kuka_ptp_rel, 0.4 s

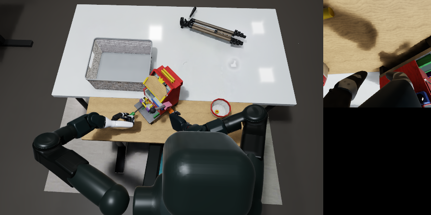R joints -80 -31 93 -33 -66 4 59, 379 -14 119, 44 -2 -90, 9 100 2, 30, tips -29 55 215, -22 102 208, -28 67 143, -46 80 131, -69 90 130. L joints -58 68 -89 1 138 10 43, 416 249 69, 66 -34 -67, -65 -71 -28, 17, tips 8 74 218, 2 113 213, 16 73 152, 34 84 140, 58 94 142. Camera 22 49 1137, 39 3 -92, 3 -100 -1

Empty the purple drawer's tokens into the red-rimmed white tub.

R: PTP_REL {A1 -0.52, A2 7.87, A3 3.97, A4 4.91, A5 -7.27, A6 -4.13, A7 -2.25}
R: GRIP(29.4)
L: PTP_REL {A1 3.05, A2 2.75, A3 1.72, A4 -0.70, A5 1.38, A6 2.11, A7 0.76}
L: GRIP(0.0)
